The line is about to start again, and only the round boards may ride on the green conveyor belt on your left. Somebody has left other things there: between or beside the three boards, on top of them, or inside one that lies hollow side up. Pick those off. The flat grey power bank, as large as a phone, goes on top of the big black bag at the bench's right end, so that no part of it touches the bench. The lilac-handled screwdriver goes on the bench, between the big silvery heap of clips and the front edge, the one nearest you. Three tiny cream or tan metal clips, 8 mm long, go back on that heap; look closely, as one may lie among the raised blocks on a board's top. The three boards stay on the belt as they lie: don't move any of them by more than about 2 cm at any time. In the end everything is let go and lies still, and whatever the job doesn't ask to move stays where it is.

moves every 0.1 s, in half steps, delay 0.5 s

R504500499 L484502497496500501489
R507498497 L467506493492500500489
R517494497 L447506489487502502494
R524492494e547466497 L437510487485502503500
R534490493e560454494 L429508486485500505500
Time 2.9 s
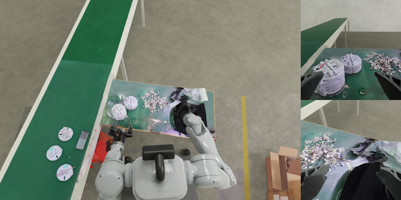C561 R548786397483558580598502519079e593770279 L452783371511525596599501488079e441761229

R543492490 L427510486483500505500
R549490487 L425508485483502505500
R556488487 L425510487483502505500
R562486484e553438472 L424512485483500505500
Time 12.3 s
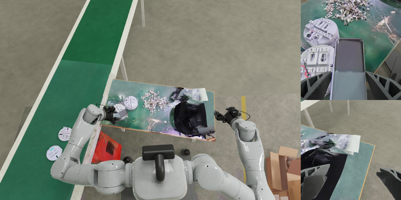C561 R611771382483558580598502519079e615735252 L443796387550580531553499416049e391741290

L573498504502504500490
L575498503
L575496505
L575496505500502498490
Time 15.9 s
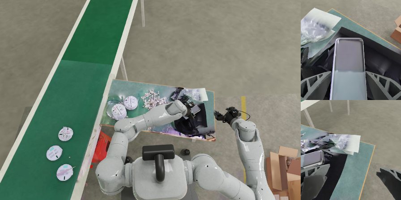C561 R611771382483558580598502519079e615735252 L570795391554578531550499414049e462743341

L507510504
L508514502e507484505
L508514502e509482506
L505512507
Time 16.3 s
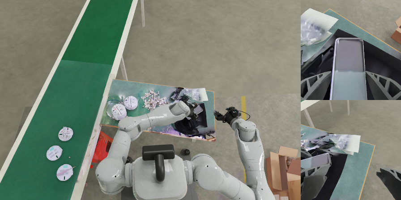C561 R611771382483558580598502519079e615735252 L575798391554578531551499414049e467740341

L503506505
hold
hold
hold
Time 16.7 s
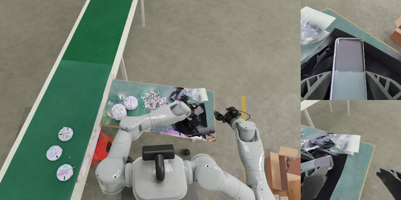C561 R611771382483558580598502519079e615735252 L577800391555578531551499414049e468739341

hold
L502504500
L502508500
L500510500
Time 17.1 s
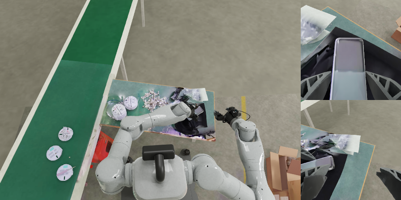C561 R611771382483558580598502519079e615735252 L577801392554578531551499414049e469739342

L500512498
L500512498
L500512498
L500510500
L500510500e504492503
L500514498e504492503
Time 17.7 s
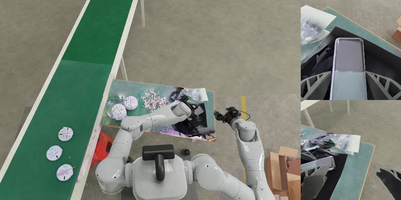C561 R611771382483558580598502519079e615735252 L577802392554578532551500414049e469739341

L500500500
L500500500
hold
hold
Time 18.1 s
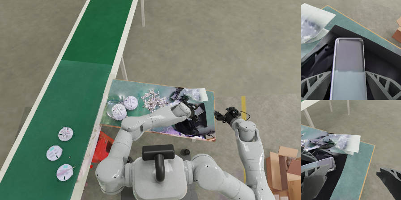C561 R611771382483558580598502519079e615735252 L577804392555578532551500414049e470739341

hold
hold
L500502498500500500517
L500502498500500500518
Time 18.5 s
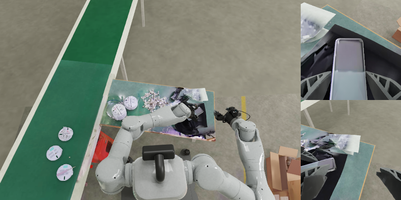C561 R611771382483558580598502519079e615735252 L578805392554578532551500414049e470738342

L500500500500500500514
hold
hold
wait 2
L494484499
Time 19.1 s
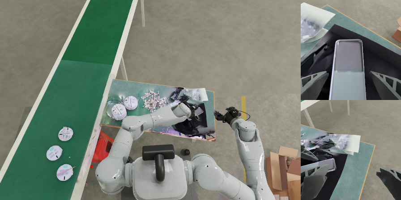C561 R611771382483558580598502519079e615735252 L578805392554578532551500414064e470738342

L488468498500496500500
L468460496500490500500
L455460489498486502500
L442474484496482501500
L439482480498480502500
L433494478497480504500e445512497
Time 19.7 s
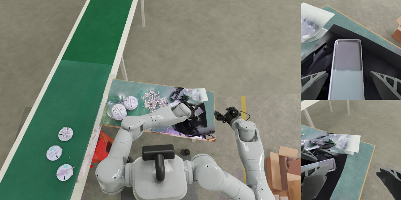C561 R611771382483558580598502519079e615735252 L577803392554578532551500414065e469738342

L437494477496482501500e447506498
L432496484497480504500
L432498482496480501500
L434498481496480501500
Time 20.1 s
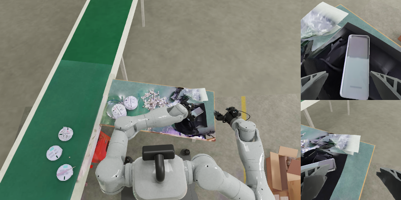C561 R611771382483558580598502519079e615735252 L566797390548579538561501421065e460740342

L430498482498478502500
L434498481498480502460
L433500480496480501460
L432498482496478501471
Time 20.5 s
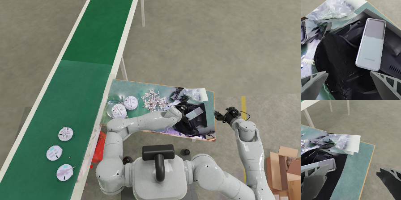C561 R611771382483558580598502519079e615735252 L552796386540581542573500431065e449744341

L432498482496478501490
L434498483496480501500
L432500484496480501500e455486491
L430498484496478501500e453480493
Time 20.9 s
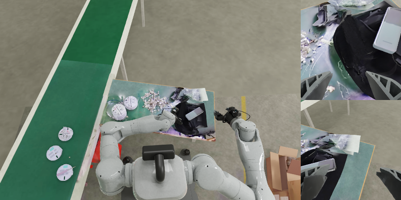C561 R611771382483558580598502519079e615735252 L538796383531583546583500444041e440747337

L427496486497480504500
L432498482498480502500
L430500482496478501500
L430500482494480501500e453472489
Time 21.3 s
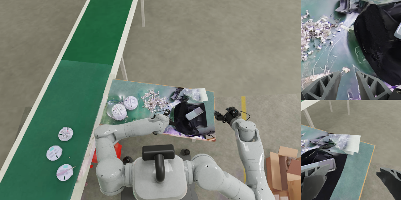C561 R611771382483558580598502519079e615735252 L523797379523585547591499458022e432748334

L432498484496480501500e453462493
L429496486498480502500
L430498482496478501500
L430498484496478501500
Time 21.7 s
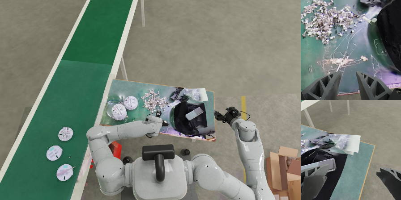C561 R611771382483558580598502519079e615735252 L509797376514587548596500473022e422746331

L432498482496480499500e453462480
L430498482496480499500e453454478
L427496486498480502500
L430498484496480501500
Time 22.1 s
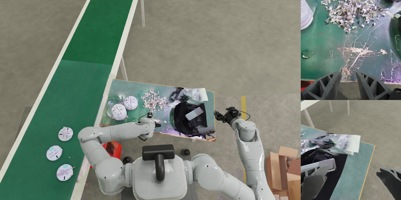C561 R611771382483558580598502519079e615735252 L494797372506589546599500488022e413741328

L430498482496478499500
L430498482496478499500e460464464
L433500480496480499500e463460462
L430496484498480500500
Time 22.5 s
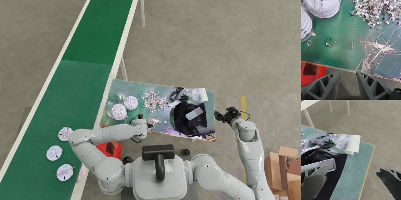C561 R611771382483558580598502519079e615735252 L480797368499590543600499504022e404735322

L431498480496480499500
L431498480496480499500
L432498482496478499500
L433500480496478497500
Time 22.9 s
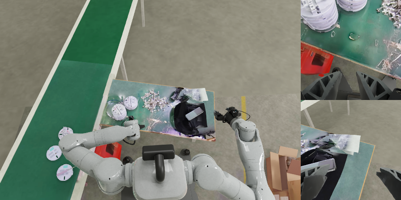C561 R611771382483558580598502519079e615735252 L465797364493592539598500519022e396730314

L433498480498480498500
L431498478496480499500
L433498478496480497500
L431500480498480498500
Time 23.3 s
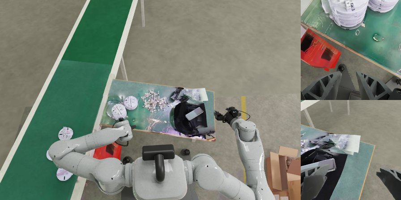C561 R611771382483558580598502519079e615735252 L451797360487593535594500534022e389724304

L431502478496480499500
L433502476496480499500
L431502478496480497500
L429506476496480497500
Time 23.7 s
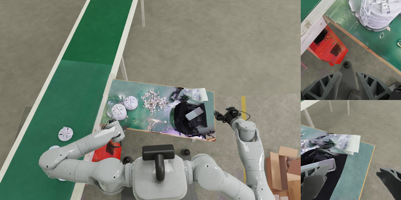C561 R611771382483558580598502519079e615735252 L437797356484594530588500548022e384719292

L427506477498480500500
L430510474496480497500
L432512474496478497500
L430512474496478497500
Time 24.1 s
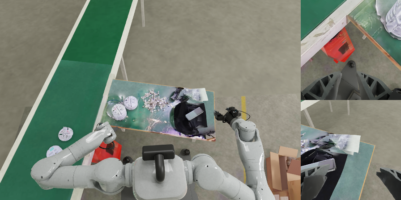C561 R611771382483558580598502519079e615735252 L423797351482595525580500560022e382713281

L432512472496478497500
L430512472496478497500
L432514472496480497500
L430514472496478497500
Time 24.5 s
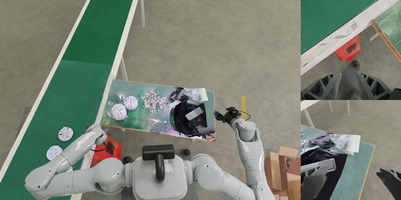C561 R611771382483558580598502519079e615735252 L409799346480596521571499571022e383708271

L431516470496478497500
L431516470496478497500e504478489
L433516470496478497500e504478493
L430516472498478498500
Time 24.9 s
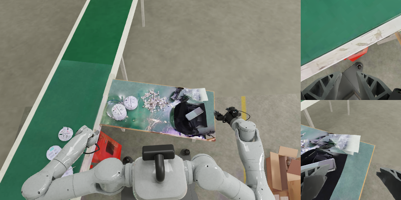C561 R611771382483558580598502519079e615735252 L396801341480597516559499581022e384705264

L430516472499478496500
L431518468496478497500
L431518470498478498500
L436522471499480496500
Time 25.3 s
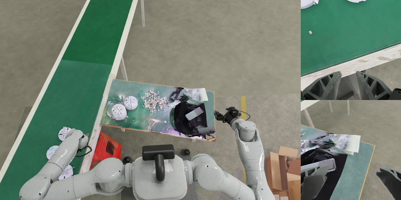C561 R611771382483558580598502519079e615735252 L383805335481598510546500589022e385702261

L440524472498482498500
L461518482498488498500
L474518487498492498500
L475520491500492498500
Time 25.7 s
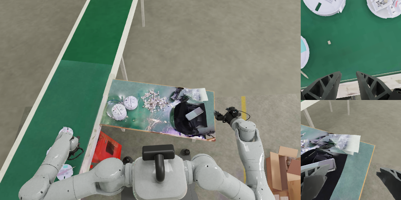C561 R611771382483558580598502519079e615735252 L369808330482598506531499595022e385700260

L478522489498492498500
L482518490
L491510496
L495510497500498500500
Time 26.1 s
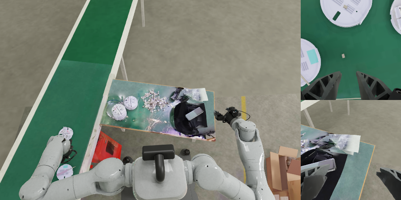C561 R611771382483558580598502519079e615735252 L360812325484599504521500598022e385701261

L496514499
L496516497
L495514497
L495514497500498500500
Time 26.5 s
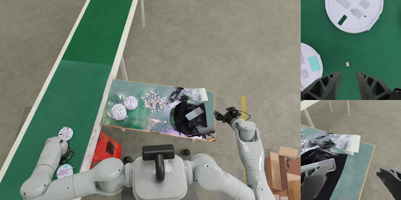C561 R611771382483558580598502519079e615735252 L356816324485599503516500599022e384702263

L496510497
L498506500
hold
hold
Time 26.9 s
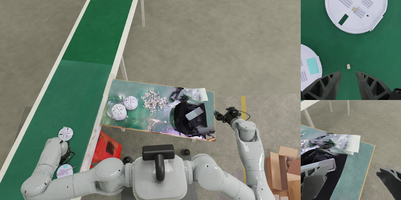C561 R611771382483558580598502519079e615735252 L355818323485599503516500599022e384703264

hold
hold
L500506500500490500500
L500512502500482500500
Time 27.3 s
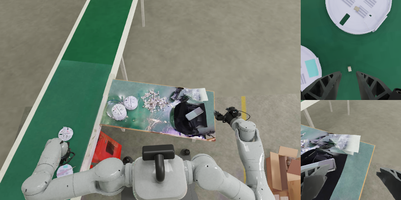C561 R611771382483558580598502519079e615735252 L354820323485599502515500599022e384704265

L500510500498486500500
L498510500500490500500
L498512502500490500500
L500510502
L500504500
L498502500
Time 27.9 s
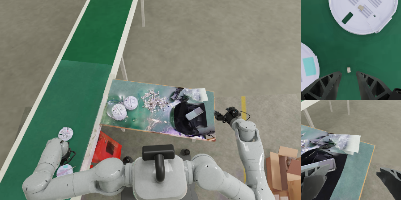C561 R611771382483558580598502519079e615735252 L355822323485599501507500600022e383705266

L498502500
L500504500
hold
L500502500
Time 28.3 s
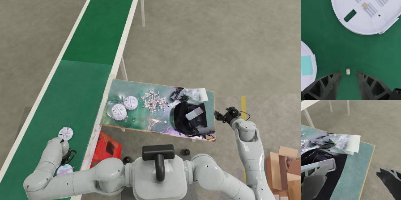C561 R611771382483558580598502519079e615735252 L355824324485599500502500600022e383706267

L500502500
L500504500
Le502510492
Le502510492
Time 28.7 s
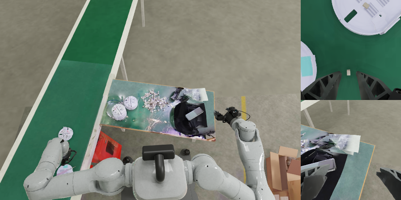C561 R611771382483558580598502519079e615735252 L354824323485599500502500600022e383706268

L499500504
L498500500
L498502500
hold
L498502502
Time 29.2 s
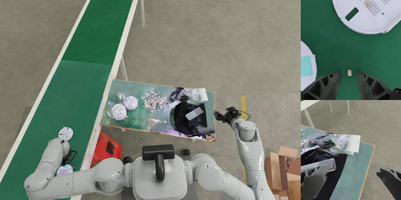C561 R611771382483558580598502519079e615735252 L355825323485599500502500600022e383707268

L500504500
L500500500
hold
L500498500
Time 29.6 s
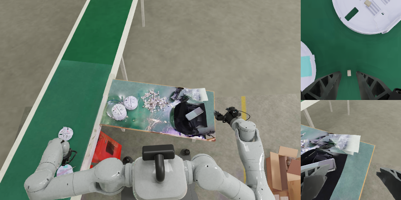C561 R611771382483558580598502519079e615735252 L354825323485599500502500600022e383708267

hold
L500500500500500500491
L500500500500500500491
L500500500500500500482
L500500498500500500486
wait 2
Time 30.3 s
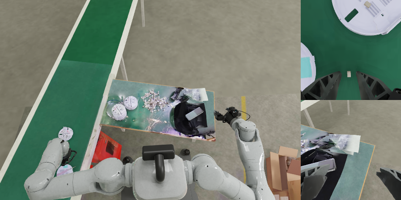C561 R611771382483558580598502519079e615735252 L354825323485599500502500600020e383708267

hold
L500488500
L500476500
L501460504
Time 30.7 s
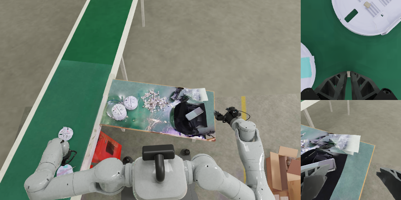C561 R611771382483558580598502519079e615735252 L354825323485599500501500600004e383708267

L503450507
L511446515
L518448520
L513470517
L504490509
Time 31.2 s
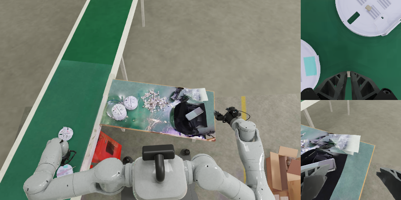C561 R611771382483558580598502519079e615735252 L354822322485599499501501600004e383707265

hold
hold
L512496513500502500497
L522492525500506502497
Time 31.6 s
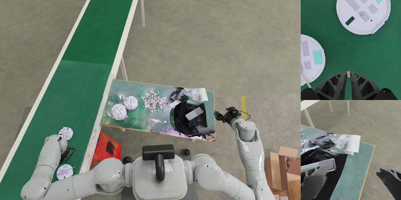C561 R611771382483558580598502519079e615735252 L356812324485599500502501600004e384705261

L536490544502512502497
L543488551502514502497
L546486556504516503497
L546486558504516503497
L548486556502516502497
